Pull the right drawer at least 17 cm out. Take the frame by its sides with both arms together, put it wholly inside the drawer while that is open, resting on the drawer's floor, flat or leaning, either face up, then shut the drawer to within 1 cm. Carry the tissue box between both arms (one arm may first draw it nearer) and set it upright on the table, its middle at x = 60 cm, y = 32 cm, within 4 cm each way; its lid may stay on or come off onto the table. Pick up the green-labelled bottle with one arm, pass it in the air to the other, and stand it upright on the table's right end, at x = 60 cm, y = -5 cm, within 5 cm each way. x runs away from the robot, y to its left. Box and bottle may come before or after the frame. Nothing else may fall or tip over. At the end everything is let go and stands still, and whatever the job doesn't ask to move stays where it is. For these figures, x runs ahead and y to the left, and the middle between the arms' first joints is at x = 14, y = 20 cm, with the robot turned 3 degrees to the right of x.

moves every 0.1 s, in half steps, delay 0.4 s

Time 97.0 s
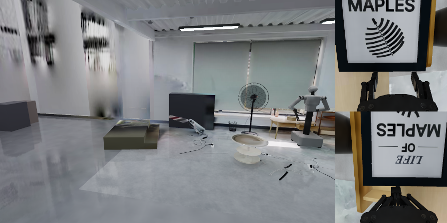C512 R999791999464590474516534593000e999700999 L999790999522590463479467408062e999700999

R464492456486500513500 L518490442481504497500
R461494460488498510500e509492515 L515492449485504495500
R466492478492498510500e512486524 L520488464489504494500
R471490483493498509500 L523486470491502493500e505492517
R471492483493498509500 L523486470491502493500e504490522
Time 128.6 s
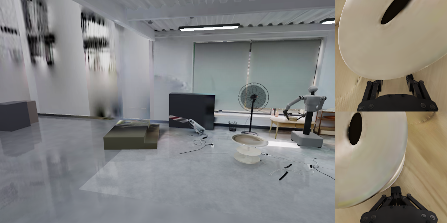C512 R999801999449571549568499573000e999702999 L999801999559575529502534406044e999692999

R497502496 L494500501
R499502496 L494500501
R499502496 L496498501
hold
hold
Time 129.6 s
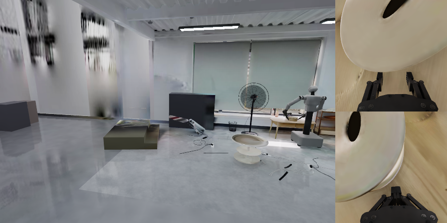C512 R999801999448571548568500573000e999702999 L999800999559576529503534406044e999690999

R539448493502500500518 L455452508
R533448494502500500508 L461452507
R516468499 L478472502
R502488502 L494492499
L504502497
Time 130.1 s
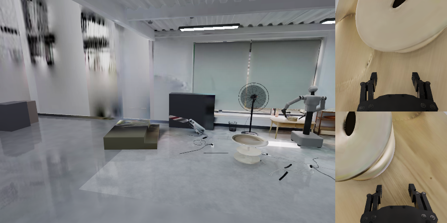C512 R999792999449571548569500572058e999701999 L999791999558576529502534406065e999686999

hold
hold
hold
hold
hold
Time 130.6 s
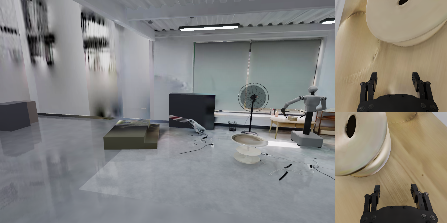C512 R999788999449571549569500572059e999699999 L999787999558576529502535406065e999682999

hold
hold
hold
hold
hold
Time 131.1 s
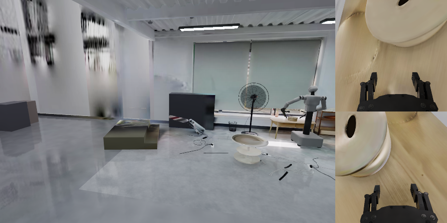C512 R999788999449571549569500572059e999699999 L999788999558576529502534406065e999682999

hold
hold
hold
hold
hold
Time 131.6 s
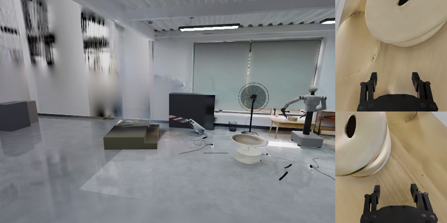C512 R999788999449571549569500572059e999699999 L999788999558576529502534406065e999682999

hold
hold
hold
hold
hold
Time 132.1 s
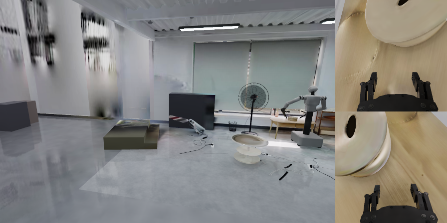C512 R999788999449571549569500572059e999699999 L999788999558576529502534406065e999682999

done
